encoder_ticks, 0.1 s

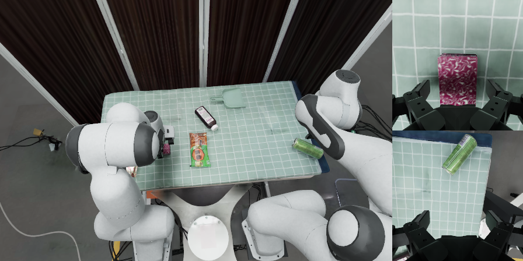R joints 9 -34 -35 -148 -21 117 28, 338 -432 284, 0 1 -100, -100 -10 0, 85. L joints -3 12 -2 -155 2 167 35, 400 212 26, 0 0 -100, -100 -6 0, 85. Camera -102 48 1158, 47 -2 -88, -7 -100 -1
2149,1658,1653,365,1810,3381,2371,85,2012,2189,2026,288,2068,3947,2444,85

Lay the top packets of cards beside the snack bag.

2149,1658,1653,365,1810,3381,2371,85,2012,2190,2026,288,2068,3947,2444,81
